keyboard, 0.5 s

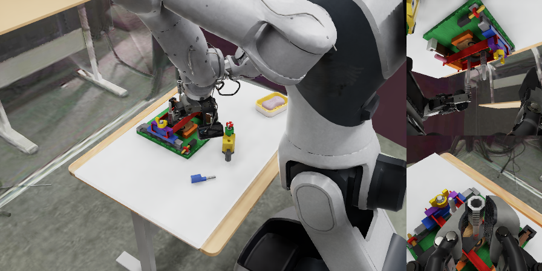R -72 690 1109, -95 27 -15, -16 -1 99, 18. L -30 680 894, -10 93 35, -96 1 -29, 108. Camera 883, 0 64 77, 100 0 0

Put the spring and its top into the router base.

R> f8 x18
